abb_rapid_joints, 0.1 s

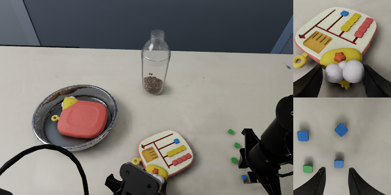R joints 15 91 -34 4 43 95, 203 -259 30, 2 1 -100, -100 -5 -2, 29. L joints -82 121 -35 -63 -52 8, 178 -25 23, 74 -42 -52, -49 -87 1, 54. Camera 0 7 509, 68 -2 -73, 3 -100 4
T_ROB_R: MoveAbsJ [15.0,90.6,-34.2,4.5,43.0,94.9], vmax, fine, tool0;
T_ROB_R: g_MoveTo 28.7;
T_ROB_L: MoveAbsJ [-81.7,121.0,-34.7,-62.9,-51.9,7.8], vmax, fine, tool0;
T_ROB_L: g_MoveTo 53.8;

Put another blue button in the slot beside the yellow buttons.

T_ROB_R: MoveAbsJ [14.4,91.4,-34.1,3.7,42.7,94.4], vmax, fine, tool0;
T_ROB_R: g_MoveTo 29.4;
T_ROB_L: g_MoveTo 13.4;
